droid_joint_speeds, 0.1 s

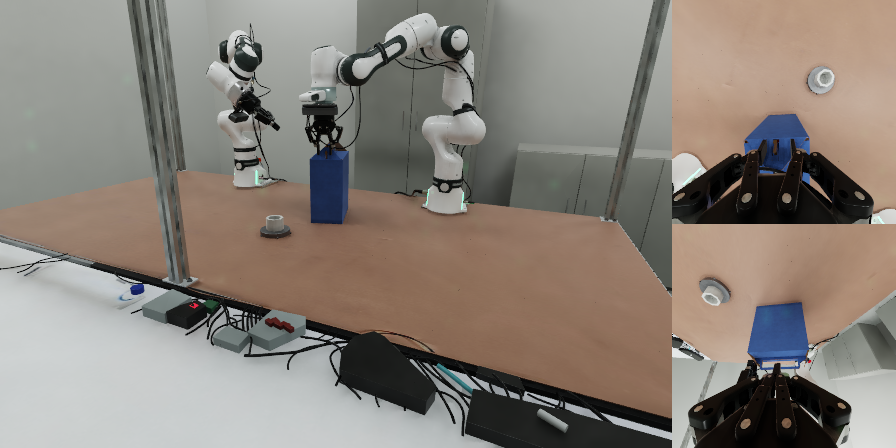R joints 30 -21 5 -141 64 125 76, 313 -111 353, -17 75 -64, -98 -22 0, 0. L joints -15 -1 -32 -118 1 117 -64, 377 138 279, 0 1 -100, 29 -96 -1, 42. Camera 1665 804 487, -85 -41 -32, -43 90 0

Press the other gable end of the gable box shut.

[0.00, 0.00, 0.00, 0.00, 0.00, 0.00, 0.00, 1.00, -0.01, -0.01, 0.01, -0.01, 0.01, 0.01, -0.02, 0.52]
